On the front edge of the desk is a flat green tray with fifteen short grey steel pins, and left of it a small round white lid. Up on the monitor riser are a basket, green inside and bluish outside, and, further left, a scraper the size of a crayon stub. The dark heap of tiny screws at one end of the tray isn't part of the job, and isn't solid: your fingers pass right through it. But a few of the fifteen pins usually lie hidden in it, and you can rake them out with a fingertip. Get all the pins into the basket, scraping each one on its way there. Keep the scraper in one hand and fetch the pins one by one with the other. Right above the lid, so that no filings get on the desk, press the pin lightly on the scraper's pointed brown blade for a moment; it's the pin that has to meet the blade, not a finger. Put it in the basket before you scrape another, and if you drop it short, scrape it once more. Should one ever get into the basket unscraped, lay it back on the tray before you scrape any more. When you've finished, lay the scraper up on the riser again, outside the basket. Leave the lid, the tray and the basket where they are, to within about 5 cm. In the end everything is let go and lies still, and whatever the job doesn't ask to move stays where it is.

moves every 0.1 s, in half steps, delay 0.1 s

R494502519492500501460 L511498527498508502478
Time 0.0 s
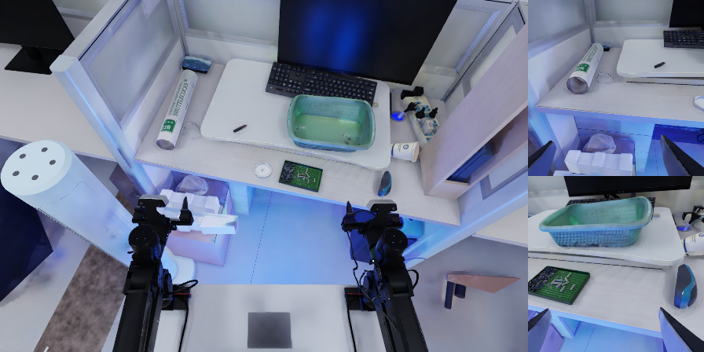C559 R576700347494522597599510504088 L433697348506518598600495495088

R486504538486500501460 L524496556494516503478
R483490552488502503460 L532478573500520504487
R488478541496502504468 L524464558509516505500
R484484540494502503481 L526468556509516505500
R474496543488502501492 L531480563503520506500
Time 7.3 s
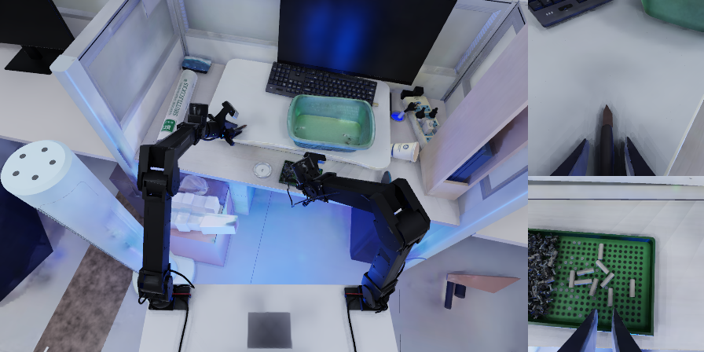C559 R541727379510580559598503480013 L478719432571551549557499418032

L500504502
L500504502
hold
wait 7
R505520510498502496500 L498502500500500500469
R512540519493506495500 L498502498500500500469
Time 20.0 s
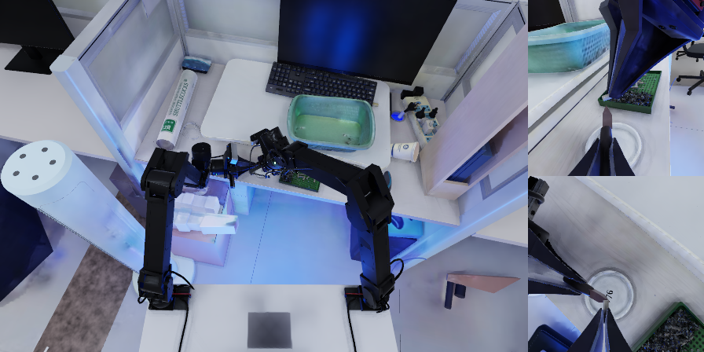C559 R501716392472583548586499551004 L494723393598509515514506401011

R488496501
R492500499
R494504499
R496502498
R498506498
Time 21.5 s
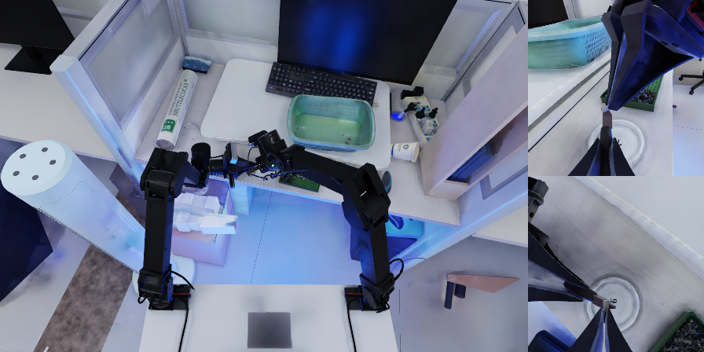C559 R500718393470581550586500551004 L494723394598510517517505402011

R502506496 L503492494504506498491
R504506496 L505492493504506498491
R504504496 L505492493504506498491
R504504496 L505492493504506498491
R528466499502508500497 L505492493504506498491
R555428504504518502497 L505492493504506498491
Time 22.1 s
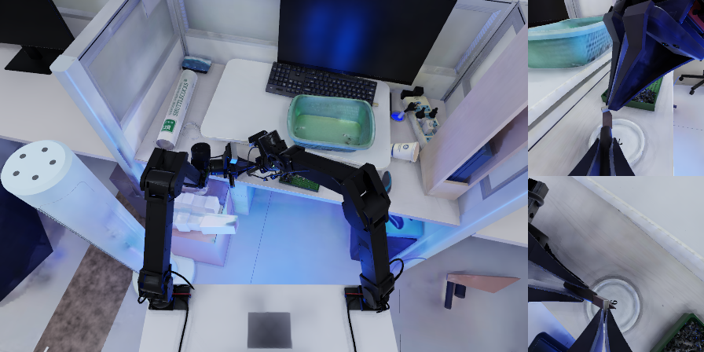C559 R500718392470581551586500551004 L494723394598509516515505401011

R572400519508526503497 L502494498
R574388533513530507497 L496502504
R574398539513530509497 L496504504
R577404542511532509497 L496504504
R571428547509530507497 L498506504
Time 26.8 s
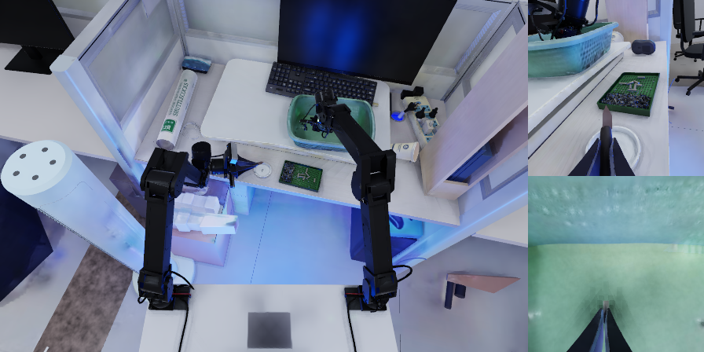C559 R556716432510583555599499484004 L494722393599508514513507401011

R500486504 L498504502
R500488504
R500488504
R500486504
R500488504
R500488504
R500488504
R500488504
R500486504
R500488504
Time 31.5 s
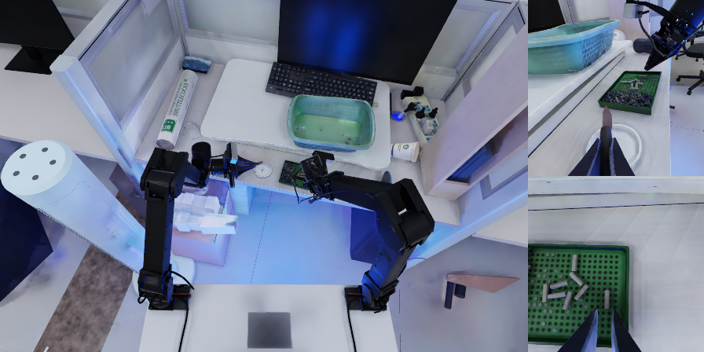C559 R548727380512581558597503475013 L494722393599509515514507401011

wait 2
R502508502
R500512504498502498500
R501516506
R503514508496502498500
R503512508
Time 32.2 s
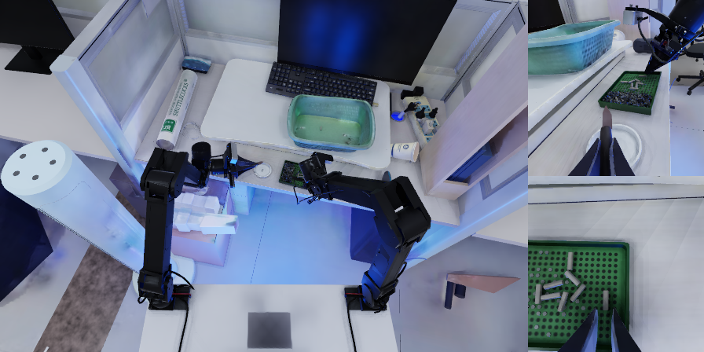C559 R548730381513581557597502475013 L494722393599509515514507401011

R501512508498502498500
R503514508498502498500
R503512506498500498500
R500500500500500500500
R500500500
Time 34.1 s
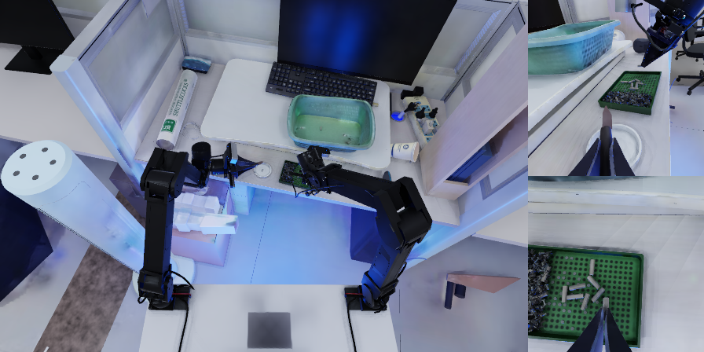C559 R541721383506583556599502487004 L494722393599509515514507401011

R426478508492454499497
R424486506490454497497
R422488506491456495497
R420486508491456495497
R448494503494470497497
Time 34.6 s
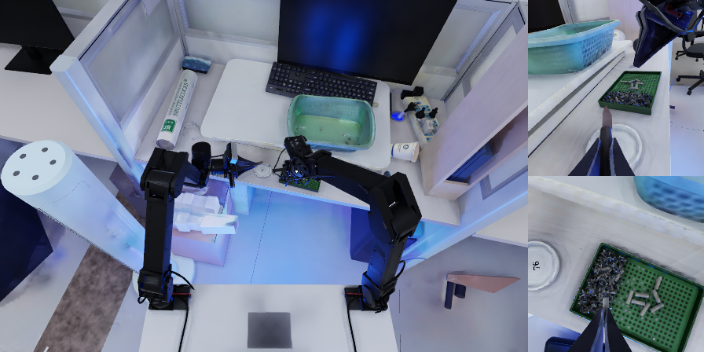C559 R524717387490586550598500519004 L494722393599509515514507401011

R450494501496470498497
R442492504498470496497
R440488504498470498497
R450492501498476500497
R460494502498480500497
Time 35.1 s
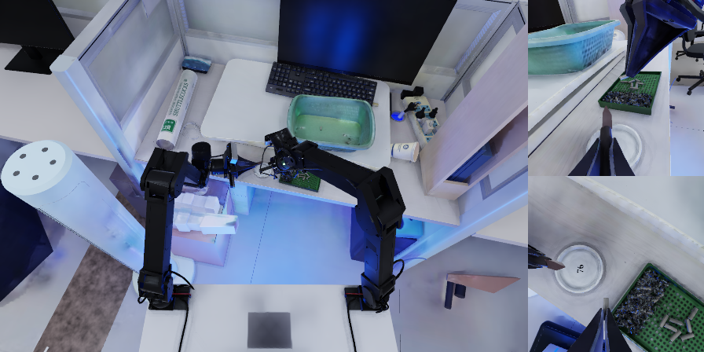C559 R512715388482587546592499538004 L494722393599509515514507401011

R462494502500484500497
R466494499500486500497
R472494501500488500497
R476494500500490502497
R478496500500492502497
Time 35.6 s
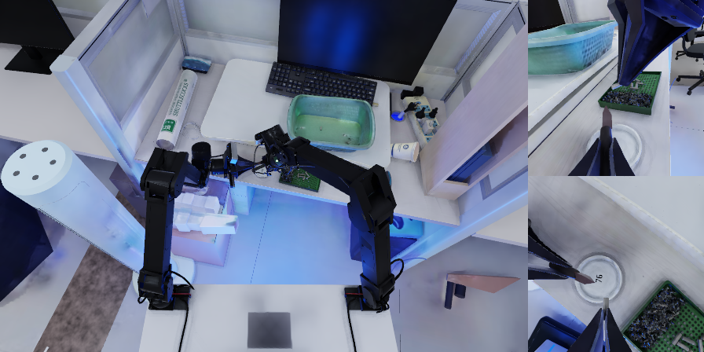C559 R506714390479587545589498546004 L494722393599509515514507401011

R478496498500490502497
R478496498498490502497
R480494498498492502497
R486496497500494500497
R491498495
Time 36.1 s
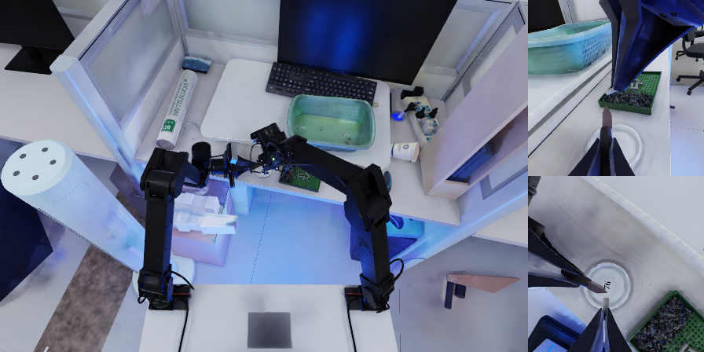C559 R503714390477587544587499549004 L494722393599509515514507401011

R494498497
R496496498
R496498498
R496498498
R496498498
R496496498
R496496498
R496496498
R496498498
R496496498
R496498498
R496498498
R496498498
R496498498
R496496498
R496498498
R496498498
R496496498
R496496500
R496498500
R496498498
hold
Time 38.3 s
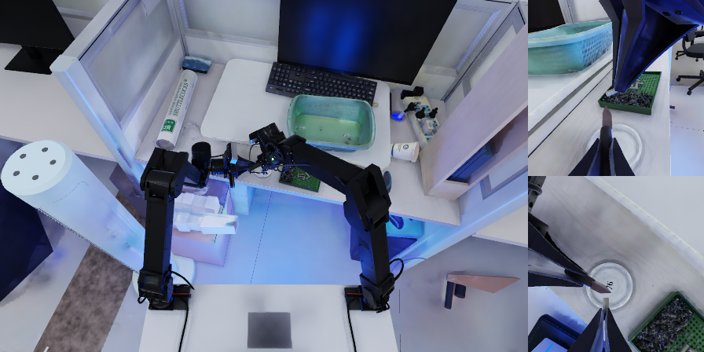C559 R503714390476587544587498550004 L494722393599509515514507401011

hold
R494502503
R489504507
R487506509
R487504509
R491502507
R494508503
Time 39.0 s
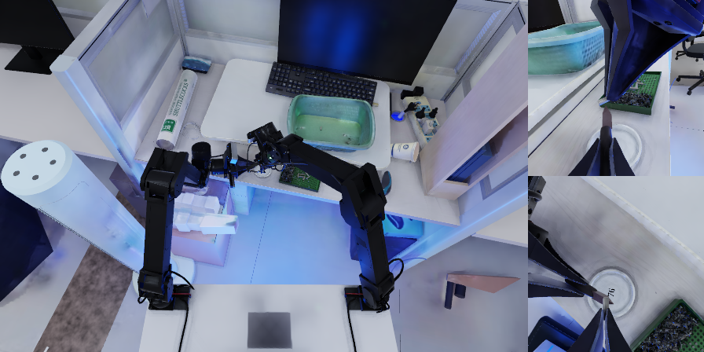C559 R501715392476587544586498550004 L494722393599509515514507401011

R498512498
R498516498
R498512498
R498512498
R500516496
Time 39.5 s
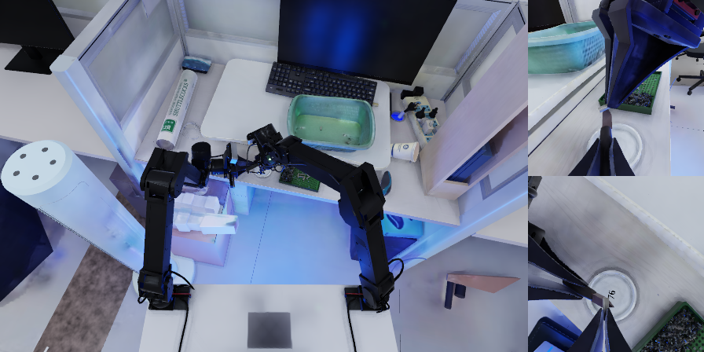C559 R501717392476586544587498550004 L494722394598509515515506401011

R501518494
R500500500500500500497 L502496496
R500500500 L502492496
L502492496
L502496496
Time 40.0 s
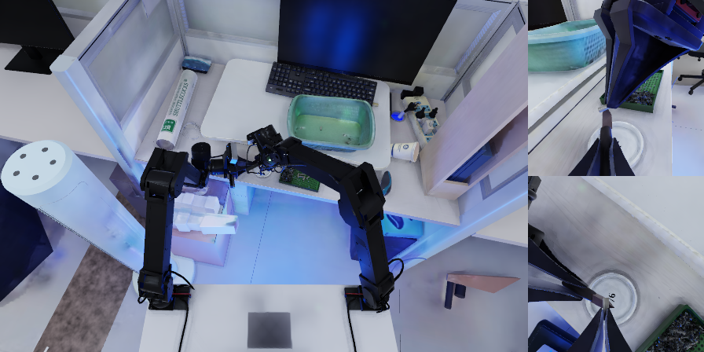C559 R500718393476586545587498550004 L494723394598509516516506401011

L502496496
R502508498 L502494496
R502512498 L502494496
R502512498 L502496496
R502510496 L504494496
R504508496 L504494496
R504508496 L503494494
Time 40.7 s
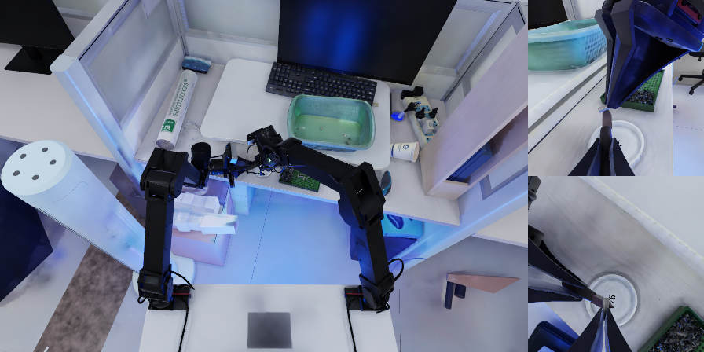C559 R500718393475585546587498550004 L494723394598510516516506401011

R523468508502504504497 L503494494
R544426520507506507497 L503494494
R560396534511510511497 L502496498
R563386546517512512497
R565402550517514510497
R570414553515516511497
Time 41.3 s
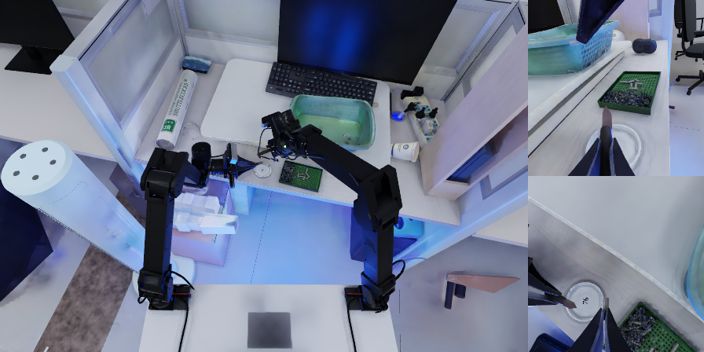C559 R513699401475580555591500541004 L494722393599508514514507401011

R566442554511514507497
R562464552507512505497
R557480548504512504497
R535492529502508502497
R533502529500506502497
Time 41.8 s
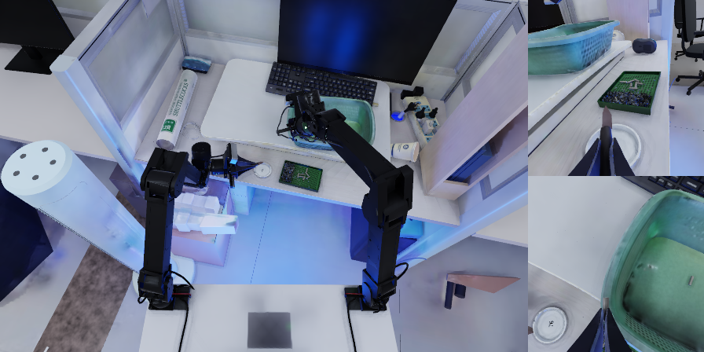C559 R528692413480576562595500530004 L494722393599508514514506401011

R540508540500508500497
R557514550500512500497
R544508534500510500497
R535510531500508500497
R540518538498508500497
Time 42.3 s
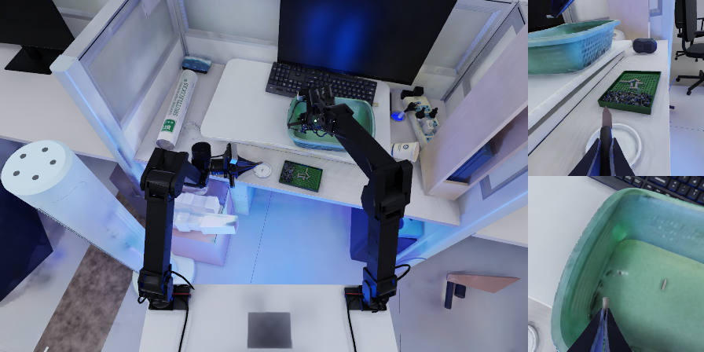C559 R538695421485576563597500523004 L494722393599509515514506401011

R551528545498510500497
R541520532498508500497
R533520527498506500497
R535528531498506500497
R543540532496508500497
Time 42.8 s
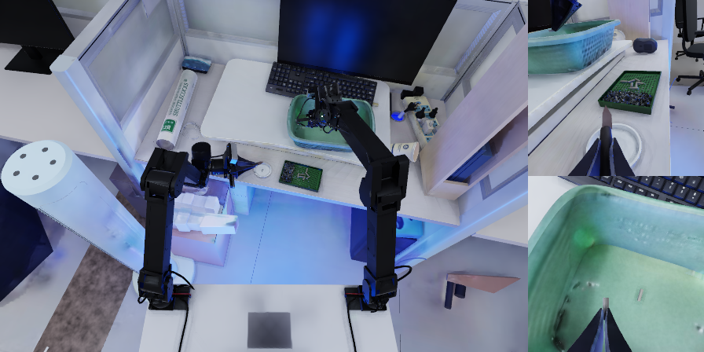C559 R547702429490579561599500516004 L494722393599509515514506401011

R539528526496508500497
R528518519498504500497
R522518514498502500497
R517522512498502500497
R517518510498502500497
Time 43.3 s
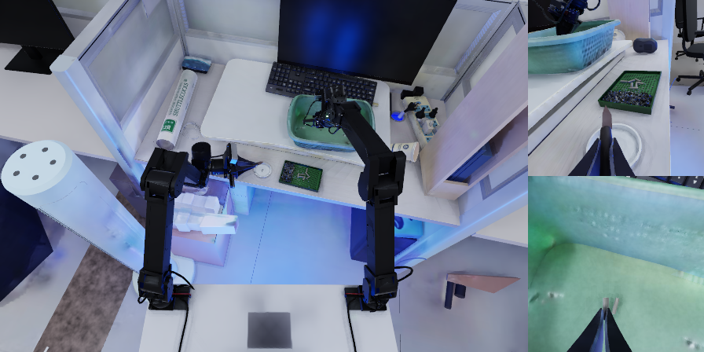C559 R555711433495581558599499511004 L494722393599509515514506401011

R515510511
R513506509500502502497
R509506509
R509504509500502502497
R507504507
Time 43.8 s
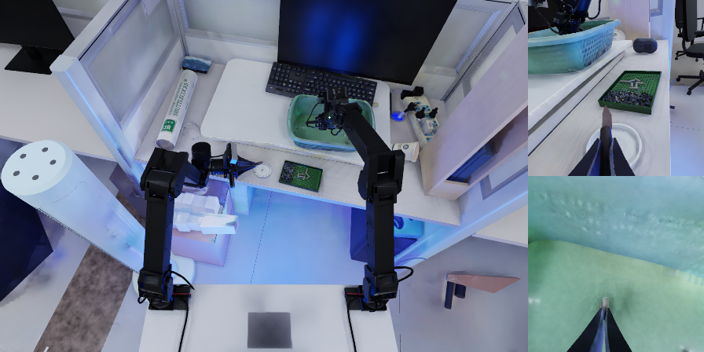C559 R558714434496582557600499509004 L494722393599509515514506401011

R509506507
R507504505
R502500504
R498496504
R496496502
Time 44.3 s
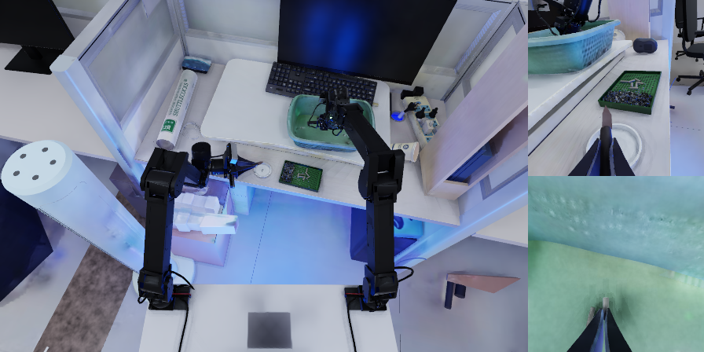C559 R560715435496582557600499508004 L494722393599509515514506401011

R496496502
R496496502
R498496502
R498496502
R496496502
R496494504
R496494504
R498494502
R498496502
R498496502
R498496502
R498496502
R498496502
R498496502
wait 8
R500498500498502500514
R500496500498502500507
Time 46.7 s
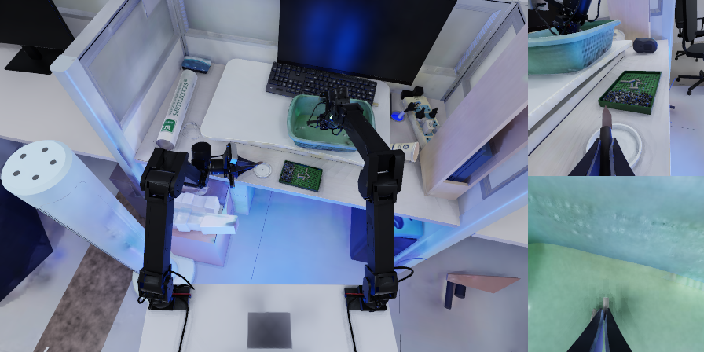C559 R559714435496582557600499509006 L494722393599509515514506401011

R491464473505514506500
R483432448511526511500
R473400436520534514500
R467392437524534518500
R475426436518532516500
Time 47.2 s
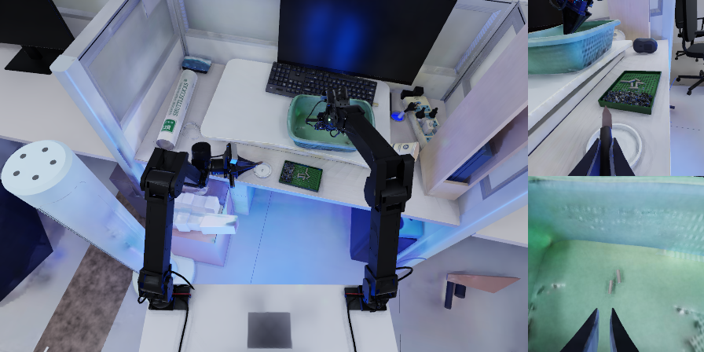C559 R554700424499577564600507493010 L494722393599509515514506401011

R484450437512528515500
R486462439509526513500
R483472435509524511500
R479480432509522511500
R481488434507522511500
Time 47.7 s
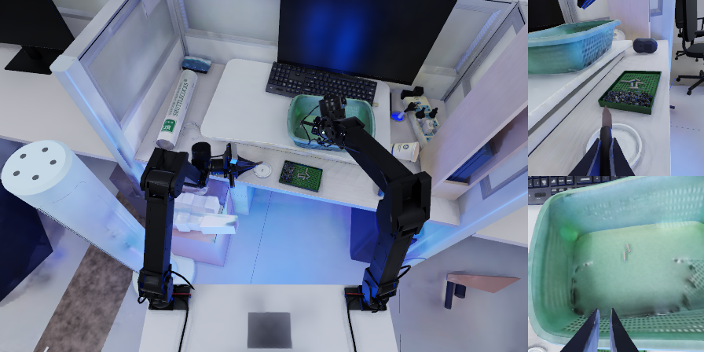C559 R548692408503572569596517478010 L494722393599509515514506401011

R484510439503522508500
R486530443498520504500
R486544445496518502500
R489552455494518501500
R490556465494518497500
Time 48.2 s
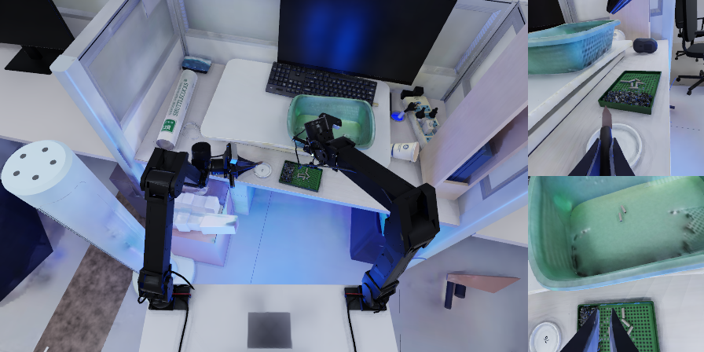C559 R543699394508574566592520466010 L494722393599509515514506401011

R493564469491516495500
R493572471491514493500
R493572473491514491500
R495566474491512491500
R500544482495510492500
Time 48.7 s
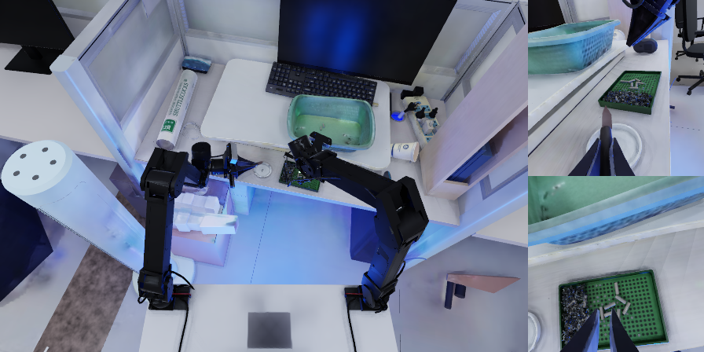C559 R539715387516579559590513458010 L494722393599509515514506401011

R503534488497508492500
R503532490497506490500
R503536486495504490500
R505530487495504490500
R505524489497504492500
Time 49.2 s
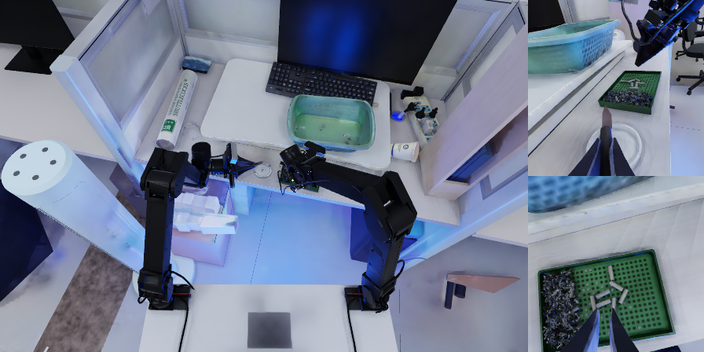C559 R538722384520581555589508456010 L494722393599509515514506401011

R507520491497504492500
R507516491499504494500
R507516491499504494500
R507516493499504492500
R507516493499504492500
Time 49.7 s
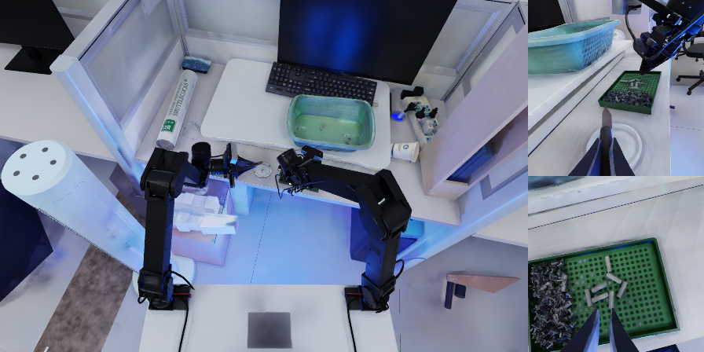C559 R537726383522582553589505455010 L494722393599509515514506401011

R508510495499504494500
R508504497
R510502497
R510500497
R510500497
R510500497
R510500499
R510500497
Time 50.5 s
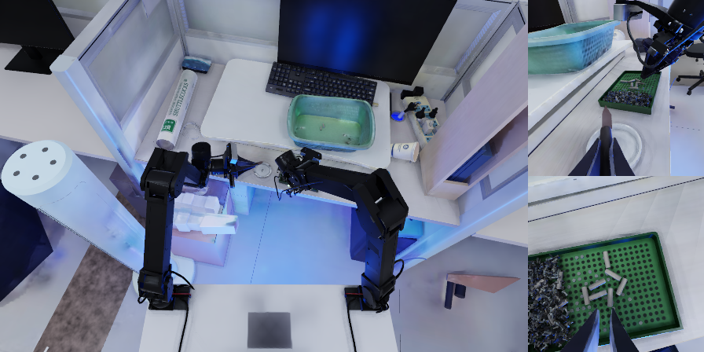C559 R537727383523582553589504455010 L494722393599509515514506401011

R508502497
R508502497
R508500497
R508502497
R508502497
R506500497
R506500497
R508502497
R508500499
R508500499
R506500499
R506502499
R508502499
R508500499
R508500499
R506500499
R506500499
R508506501
R508512503497502494500
R511516505497504494500
R510516503497504494500
R510514503497504494500
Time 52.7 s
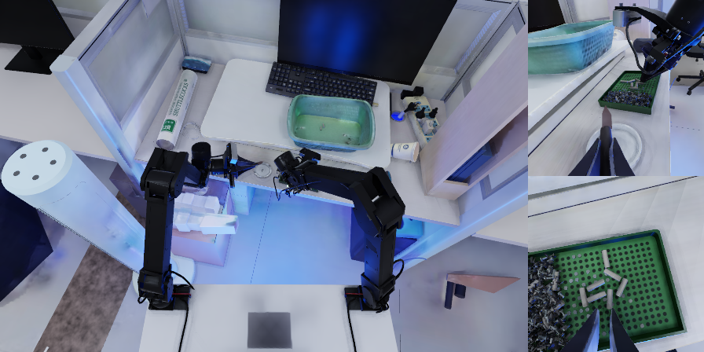C559 R537730383525582551589502454010 L494722393599509515514506401011

R511514505497504494500
R511514505497504494500
R510508503
R510508499
R500500500500500500500
